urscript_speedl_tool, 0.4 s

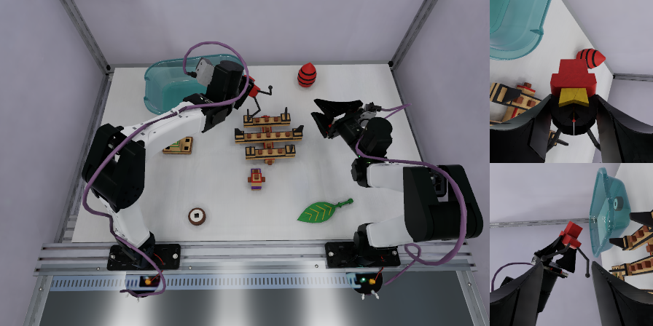R 202 667 539, -44 2 90, 0 100 -2, 51. L -5 666 620, 15 45 88, 52 -80 31, 45. Camera 872, -1 88 48, 100 1 0

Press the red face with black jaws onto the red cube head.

speedl(in_tool([0.001, -0.001, 0.001, 0.00, 0.00, 0.00]), a=5) # right
rq_move(102) # right
speedl(in_tool([-0.083, 0.007, -0.051, 0.29, -0.37, 0.48]), a=5) # left
rq_move(166) # left
